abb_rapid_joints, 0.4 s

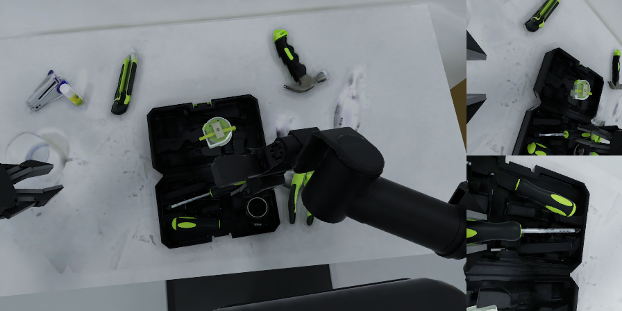R joints -20 -29 60 -116 23 47 64, 277 21 54, -10 49 -87, 98 20 1, 27. L joints 39 51 29 -118 11 20 -67, 303 362 153, 27 -59 -76, -91 -41 0, 37. Camera 157 40 835, 23 -2 -97, -10 -99 0
T_ROB_R: MoveAbsJ [-20.3,-29.3,59.6,-115.9,22.7,47.5,63.9], vmax, fine, tool0;
T_ROB_R: g_MoveTo 27.0;
T_ROB_L: MoveAbsJ [38.5,50.8,29.3,-117.8,10.7,19.5,-67.1], vmax, fine, tool0;
T_ROB_L: g_MoveTo 37.1;

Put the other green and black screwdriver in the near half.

T_ROB_R: MoveAbsJ [-19.4,-28.6,59.6,-112.2,22.3,44.5,62.0], vmax, fine, tool0;
T_ROB_R: g_MoveTo 0.0;
T_ROB_L: g_MoveTo 37.2;
